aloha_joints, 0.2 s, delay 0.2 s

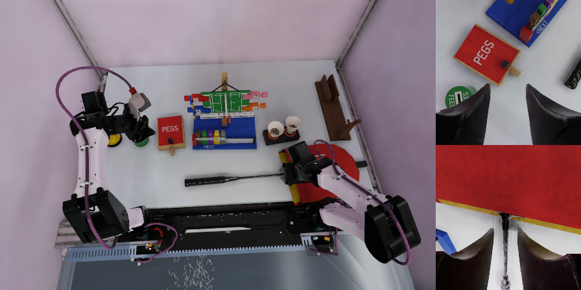R joints 22 59 23 -37 8 107, 185 -219 19, 34 -1 -94, -94 -4 -34, 27. L joints 13 76 69 -55 49 53, 300 262 217, 48 -67 -57, -81 -59 0, 40. Camera -184 38 978, 47 -1 -88, -4 -100 -2
[0.226, 1.322, 1.199, -0.961, 0.849, 0.925, 0.46, 0.379, 1.033, 0.404, -0.638, 0.138, 1.873, 0.31]

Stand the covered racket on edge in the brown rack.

[0.226, 1.322, 1.199, -0.961, 0.849, 0.925, 0.46, 0.378, 1.028, 0.400, -0.635, 0.136, 1.870, 0.26]
